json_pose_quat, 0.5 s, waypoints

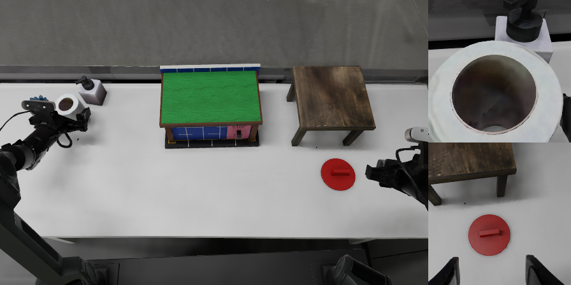R 202 -358 283, 59 -10 -80, -17 -99 0, 44. L 476 424 69, 86 -14 -49, -14 -99 2, 95. Camera 3 5 849, 42 -1 -91, -2 -100 0
{"right": {"position": [0.202, -0.358, 0.283], "rotation": [0.028, 0.945, -0.079, 0.316], "gripper": 0.044}, "left": {"position": [0.476, 0.424, 0.069], "rotation": [0.045, 0.861, -0.058, 0.504], "gripper": 0.095}}

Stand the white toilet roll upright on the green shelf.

{"right": {"rotation": [0.029, 0.945, -0.078, 0.315], "gripper": 0.045}, "left": {"position": [0.477, 0.425, 0.070], "rotation": [0.036, 0.863, -0.062, 0.500], "gripper": 0.038}}
